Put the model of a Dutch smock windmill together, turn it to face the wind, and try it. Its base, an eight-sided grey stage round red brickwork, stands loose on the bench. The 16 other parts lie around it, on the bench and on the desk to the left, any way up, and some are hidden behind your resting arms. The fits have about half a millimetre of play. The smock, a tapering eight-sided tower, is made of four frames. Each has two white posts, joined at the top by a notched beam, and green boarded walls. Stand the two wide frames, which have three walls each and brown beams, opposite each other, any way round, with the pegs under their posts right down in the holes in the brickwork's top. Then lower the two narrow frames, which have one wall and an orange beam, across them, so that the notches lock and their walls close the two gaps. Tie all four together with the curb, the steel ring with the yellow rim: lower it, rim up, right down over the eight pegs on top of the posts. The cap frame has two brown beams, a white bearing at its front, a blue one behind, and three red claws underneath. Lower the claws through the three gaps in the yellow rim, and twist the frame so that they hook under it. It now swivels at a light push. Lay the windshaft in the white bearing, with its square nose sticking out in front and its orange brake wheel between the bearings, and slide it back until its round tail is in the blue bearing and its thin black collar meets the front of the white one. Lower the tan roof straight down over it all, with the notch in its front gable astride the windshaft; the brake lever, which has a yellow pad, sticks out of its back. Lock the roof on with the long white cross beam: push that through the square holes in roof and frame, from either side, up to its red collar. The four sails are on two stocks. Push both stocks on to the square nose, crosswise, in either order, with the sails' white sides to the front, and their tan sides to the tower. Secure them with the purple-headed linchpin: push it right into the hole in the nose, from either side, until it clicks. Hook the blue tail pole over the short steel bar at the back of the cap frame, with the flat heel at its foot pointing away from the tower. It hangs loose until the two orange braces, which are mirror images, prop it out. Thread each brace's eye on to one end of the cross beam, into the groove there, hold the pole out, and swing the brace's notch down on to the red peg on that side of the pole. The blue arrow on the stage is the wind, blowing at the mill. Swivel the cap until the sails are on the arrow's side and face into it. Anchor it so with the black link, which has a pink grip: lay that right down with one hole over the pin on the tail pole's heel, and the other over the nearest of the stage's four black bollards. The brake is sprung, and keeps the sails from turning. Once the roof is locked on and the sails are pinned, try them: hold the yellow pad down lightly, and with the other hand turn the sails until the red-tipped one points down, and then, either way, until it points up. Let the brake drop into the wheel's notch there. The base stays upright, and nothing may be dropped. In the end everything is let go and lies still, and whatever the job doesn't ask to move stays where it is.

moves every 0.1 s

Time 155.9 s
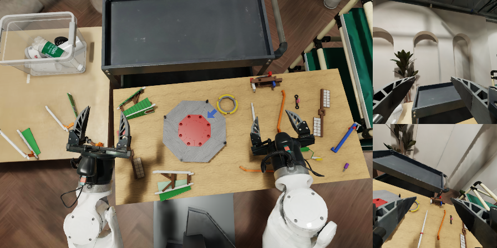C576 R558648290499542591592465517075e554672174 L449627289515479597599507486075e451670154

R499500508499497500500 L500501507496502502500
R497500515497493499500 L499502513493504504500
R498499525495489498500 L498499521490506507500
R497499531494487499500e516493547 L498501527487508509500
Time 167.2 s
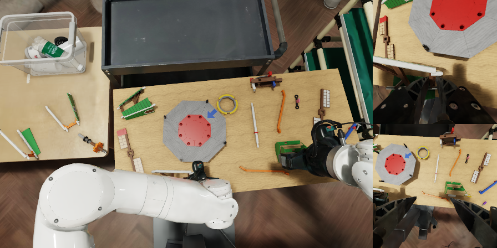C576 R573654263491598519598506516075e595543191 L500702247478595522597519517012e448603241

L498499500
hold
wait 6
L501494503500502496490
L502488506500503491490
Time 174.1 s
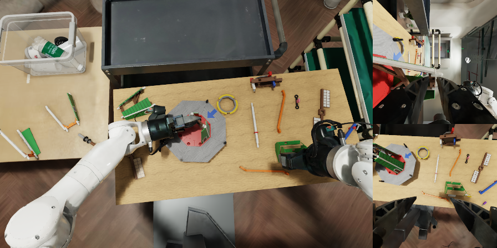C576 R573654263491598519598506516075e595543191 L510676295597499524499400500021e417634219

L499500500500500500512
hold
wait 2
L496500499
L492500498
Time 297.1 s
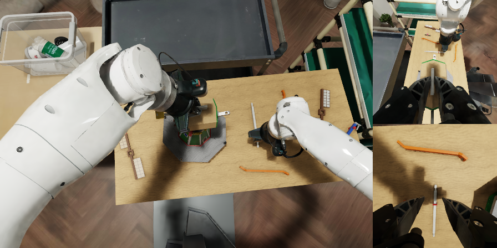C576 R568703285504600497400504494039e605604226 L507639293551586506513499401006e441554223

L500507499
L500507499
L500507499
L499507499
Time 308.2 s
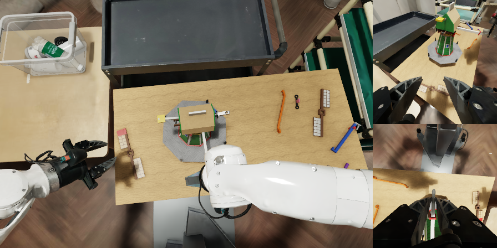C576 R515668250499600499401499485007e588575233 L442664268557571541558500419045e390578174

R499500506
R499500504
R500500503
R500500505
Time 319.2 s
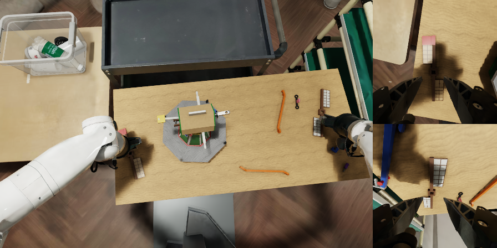C576 R635703306507586550401499515045e618605207 L443703272500600500596500529045e404597219

R506504501
R505504501 Le497507497
R506504501 Le496508497
R505504501 L499502497
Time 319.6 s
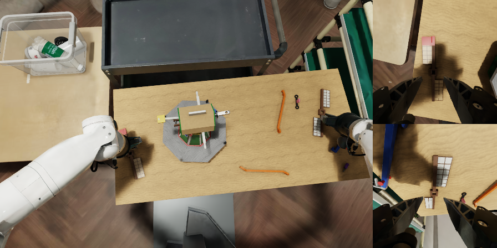C576 R637704307507586550401499515045e617606209 L443703272500600500596500529045e404599218

R503502500 L499501498
R501501499
hold
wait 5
R500512506499501501500
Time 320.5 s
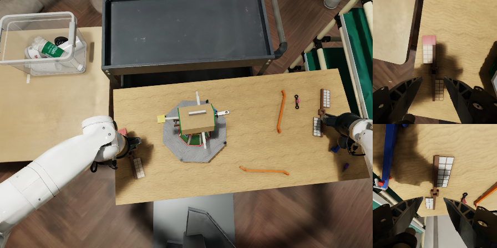C576 R637706308507586550401499516045e616607211 L443703272500600500596500529045e404599218

R499523513
R500526514
R504524512
R505516508
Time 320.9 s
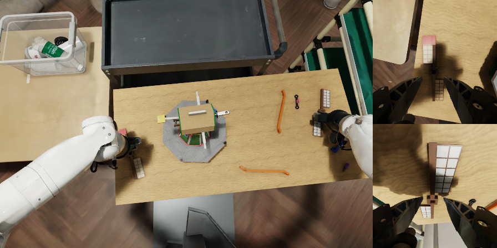C576 R636715313507587549401499516045e609615219 L443703272500600500596500529045e404599218

R503508505
R503502503
R499501502
R500501501501500501460
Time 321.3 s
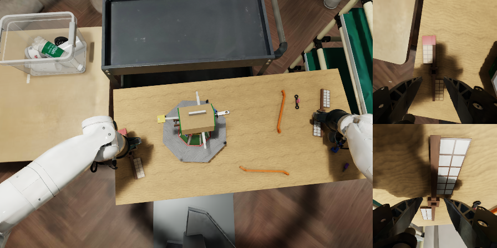C576 R637717314507587549401499516038e607617221 L443703272500600500596500529045e404599218

R500500501501500501460
R500500500500500500469
R499499501500500500477
R499499501500500500477
R499500501500500500477
R499489501
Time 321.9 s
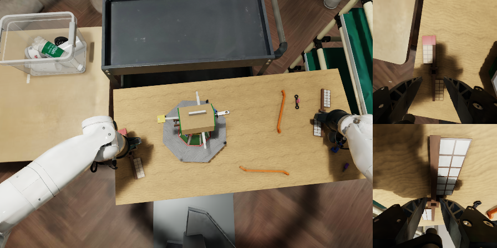C576 R637716314507587549401499516024e607617220 L443703272500600500596500529045e404599218

R499477501
R499471501
R498473500
R497484501
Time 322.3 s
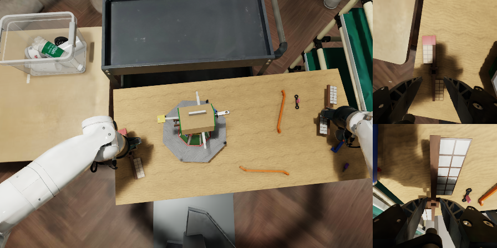C576 R637706314507587550401499517024e611610217 L443703272500600500596500529045e404599218

R498495501
hold
hold
hold
R494497498498502502490
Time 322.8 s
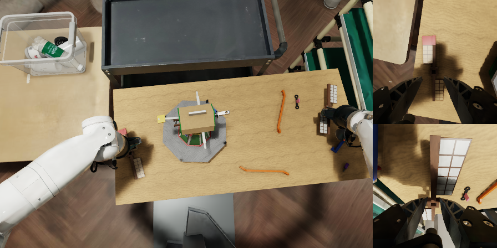C576 R637706314507587549401498517024e612609217 L443703272500600500596500529045e404599218

R487494497496504505490
R476487500494506508490
R471484499493508509490
R468482500493508509490
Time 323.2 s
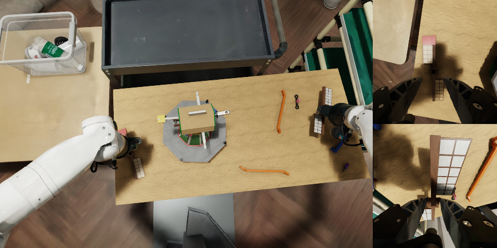C576 R627701311502592538404491528024e612606217 L443703272500600500596500529045e404599218

R468483498492508509490
R468483500493508509490
R466483501493507509490
R467483499492508509490
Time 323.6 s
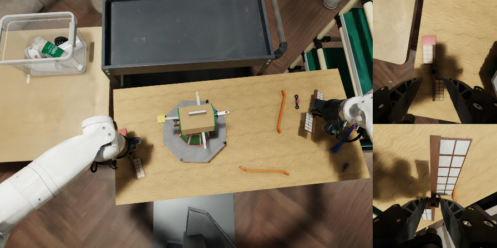C576 R615695309495596526411484542024e611603219 L443703272500600500596500529045e404599218

R468483499493508510490
R468483499493508510490
R469483499492508509490
R468482500492508509490
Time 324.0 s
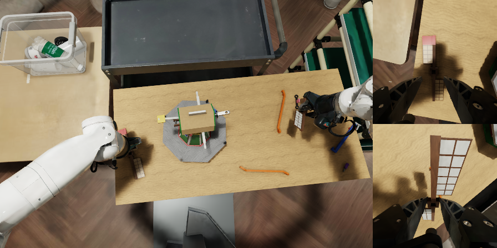C576 R602689307484598514420478555024e608601222 L443703272500600500596500529045e404599218

R470483499492508509490
R471484499493508509490
R471483499493509508490
R470483499492509508490
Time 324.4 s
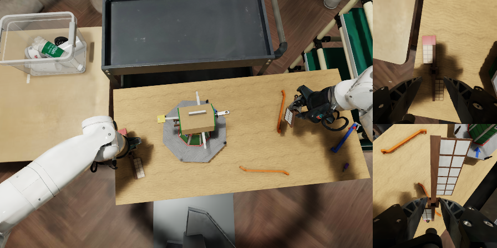C576 R589682305473596505431477568024e605599225 L443703272500600500596500529045e404599218

R469483499492508509490
R470483499492509509490e494503506
R471483499493509509490e495503505
R468484498493508510490
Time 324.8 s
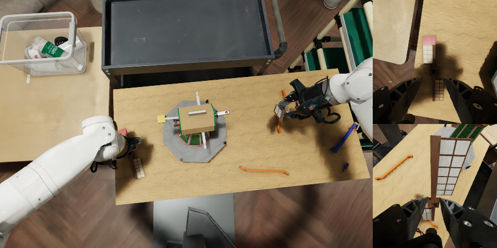C576 R577676303460592497443478579024e603599227 L443703272500600500596500529045e404599218

R470485497492508509490
R469484499492509509490
R469484498492509509490
R469484498492508509490
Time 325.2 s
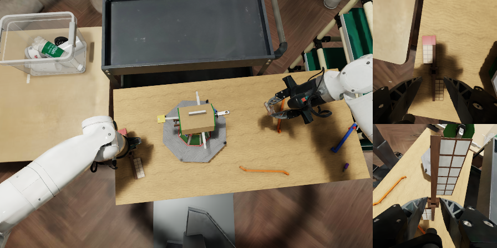C576 R564669301448585492457483589024e601599229 L443703272500600500596500529045e404599218

R469484497492508509490
R469484497492508510490
R469485496491508510490
R469485497491508509490
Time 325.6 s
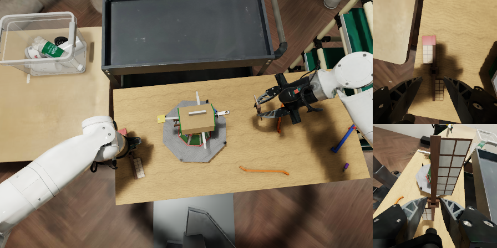C576 R552663300436576488471491595024e600599230 L443703272500600500596500529045e404599218

R468484496492508509490e499495501
R481491498496504505490e500494500
R486493498496503504490
R481491498495505505490
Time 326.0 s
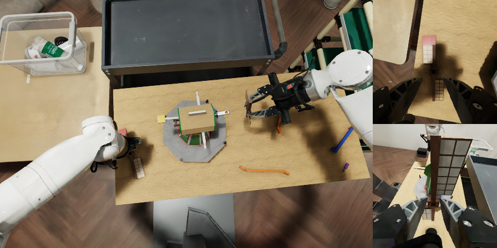C576 R543658298429569487480497598024e600598230 L443703272500600500596500529045e404599218

R480491498496505505490
R489494499498503503490
R491497499499501502490
R489498499
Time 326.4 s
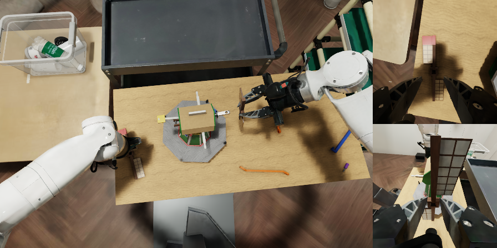C576 R538657298426566488483500599024e601598229 L443703272500600500596500529045e404599218

R489499499499501501490
R490499499
R491499500
R491498500500500502490
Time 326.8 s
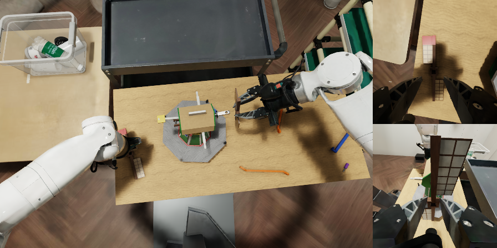C576 R535657297425565488484500599024e600598229 L443703272500600500596500529045e404599218

R491498500
R492499499499501501490e498495502
R494499499e498494502
R497500500
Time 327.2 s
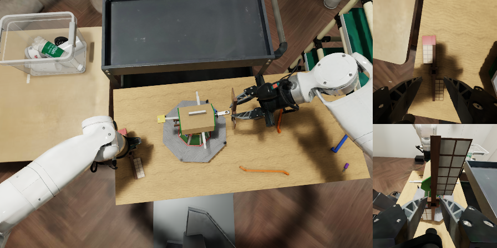C576 R532656297424564488485501599024e600597230 L443703272500600500596500529045e404599218

hold
hold
hold
hold
R498500500
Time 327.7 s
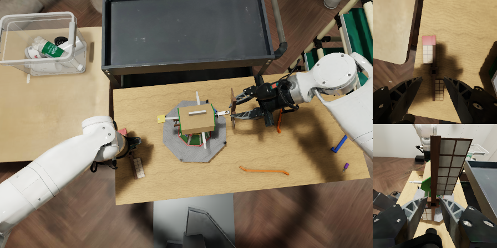C576 R532656297424564488485501599024e600597230 L443703272500600500596500529045e404599218

R497502500501501500490
R496502499
R497502498
R496501499
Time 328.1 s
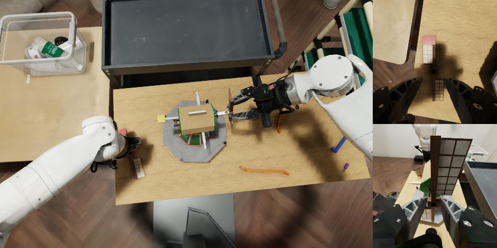C576 R530657297424564489486500599024e600597230 L443703272500600500596500529045e404599218

R497501499
R495501498
R494501498
R494501498
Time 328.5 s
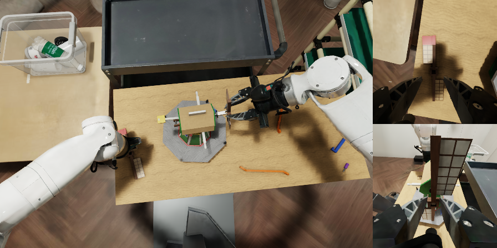C576 R528657296424564489486500599024e600596230 L443703272500600500596500529045e404599218

R494501499
R493501499
R493502498
R495501498
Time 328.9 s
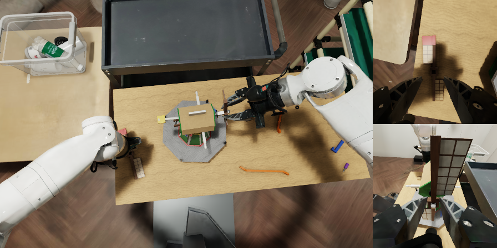C576 R526658296424564489486500599024e599596230 L443703272500600500596500529045e404599218

R495501499
R494501499
R493502498
R496501498
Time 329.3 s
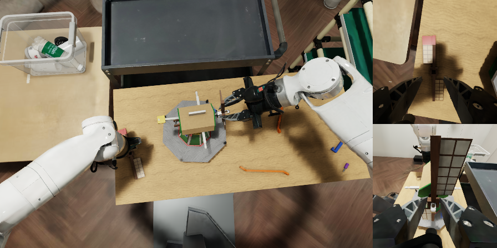C576 R524658296424564489486500599024e599596230 L443703272500600500596500529045e404599218

R495501498
R494501499
R493501498
R494501498
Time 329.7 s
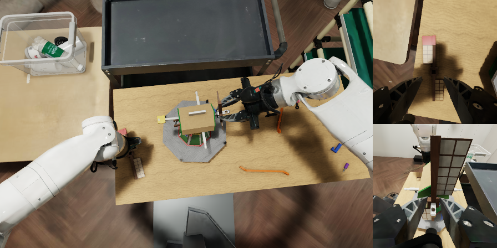C576 R522658296424564489486500599024e599596231 L443703272500600500596500529045e404599218

R495501498
R497501499
R498500499
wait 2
L501514499
